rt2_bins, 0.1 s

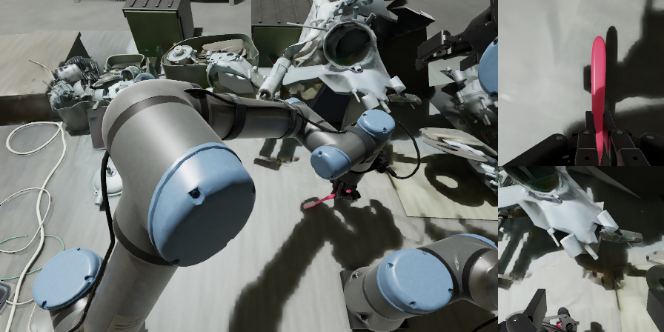R 374 -408 454, 52 -1 -85, -2 -100 0, 88. L 290 -287 59, 0 0 -100, -92 -38 0, 10. Camera -126 -5 773, 59 -1 -81, 1 -100 1

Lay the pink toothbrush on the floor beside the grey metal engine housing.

0 128 128 128 128 128 128 0 130 133 128 128 128 130 255
